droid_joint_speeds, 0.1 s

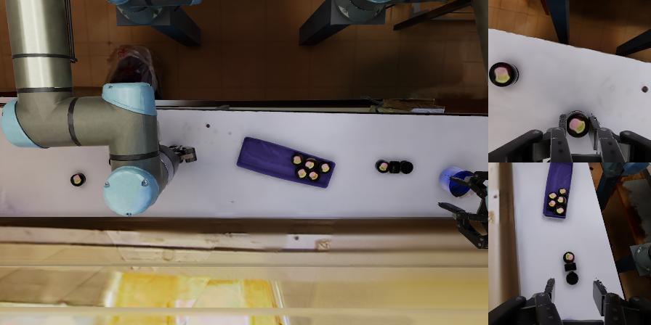R joints -87 -86 62 -60 -111 -75, -457 -385 177, 9 36 -93, 98 -18 3, 48. L joints 272 -101 98 -88 -90 -8, -406 178 24, 0 -1 -100, 17 -98 1, 29. Camera -253 1 848, -21 1 -98, 0 -100 -1

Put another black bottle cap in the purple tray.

[0.00, 0.00, 0.00, 0.00, 0.00, 0.00, 0.45, 0.02, 0.01, -0.10, 0.10, 0.00, 0.02, 1.00]
